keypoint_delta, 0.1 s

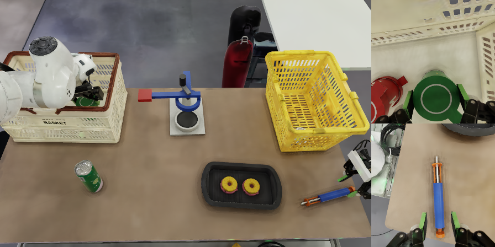R 508 792 315, -34 94 -8, -26 -1 97, 46. L -347 788 636, 0 97 26, 100 0 -1, 77. Camera 864, 1 82 57, 100 -2 0

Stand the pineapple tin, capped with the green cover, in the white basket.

R500500500510500462490500538 L500507499511499500489499499
